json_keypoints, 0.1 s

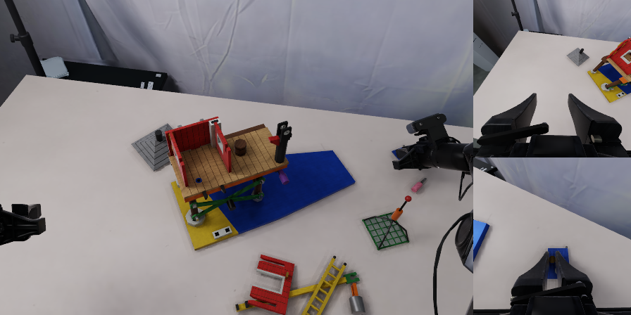R 608 -376 25, 59 35 -72, 53 -85 2, 11. L 212 347 214, 70 11 -71, 16 -99 0, 58. Camera -16 -55 734, 60 10 -79, 16 -99 0
{"right": {"points": [536.8, -418.2, 111.2, 599.9, -362.5, 24.3, 616.4, -389.0, 24.9]}, "left": {"points": [128.6, 333.6, 298.4, 218.6, 308.8, 213.6, 206.3, 385.4, 213.6]}}

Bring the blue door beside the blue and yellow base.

{"right": {"points": [535.9, -417.1, 114.3, 602.0, -366.2, 27.4, 612.6, -383.2, 27.8]}, "left": {"points": [128.7, 333.5, 298.3, 218.7, 308.2, 213.4, 206.3, 385.7, 213.5]}}
